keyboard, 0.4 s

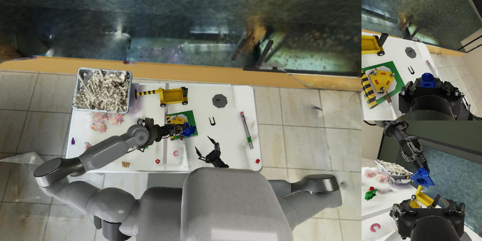R 129 1168 268, -53 20 82, 73 -38 57, 88. L 40 1113 340, 75 55 36, 66 -66 -37, 33. Camera 1388, 1 95 31, 100 -1 0

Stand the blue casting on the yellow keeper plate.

R> d39 f48 w2 k25 e2 l9 L> a14 f41 w29 i17 e15 j5 x33
